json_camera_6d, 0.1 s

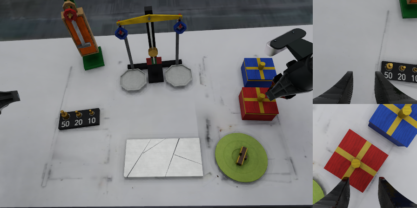R 297 -35 530, -4 28 96, 87 -46 17, 33. L -336 -4 460, -8 -10 99, 97 -23 6, 25. Camera 569, -7 -52 -85
{"right": {"position": [0.297, -0.035, 0.530], "rotation": [-0.487, -0.845, 0.222, 0.873, -0.458, 0.171], "gripper": 0.033}, "left": {"position": [-0.336, -0.004, 0.460], "rotation": [-0.223, -0.968, -0.113, 0.971, -0.231, 0.056], "gripper": 0.025}}

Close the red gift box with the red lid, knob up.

{"right": {"position": [0.317, -0.037, 0.505], "rotation": [-0.326, -0.933, 0.152, 0.945, -0.320, 0.064], "gripper": 0.034}, "left": {"position": [-0.336, -0.004, 0.460], "rotation": [-0.224, -0.968, -0.113, 0.971, -0.231, 0.056], "gripper": 0.026}}
